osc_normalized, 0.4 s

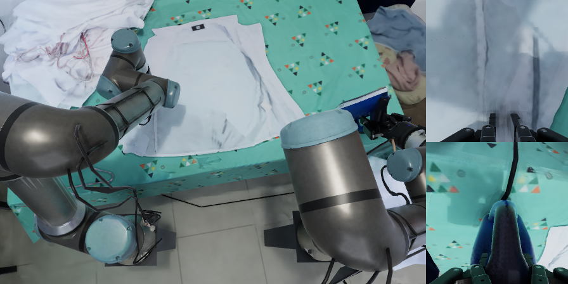R 360 -470 129, 70 25 -67, -33 94 1, 48. L 516 278 17, 0 0 -100, 0 100 0, 21. Camera -12 46 1013, 32 -1 -95, -2 -100 0

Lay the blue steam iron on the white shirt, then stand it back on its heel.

[0.122, 0.088, 0.298, -0.083, 0.199, 0.000, 0.82, 0.000, 0.000, 0.000, 0.000, 0.000, 0.000, 0.50]
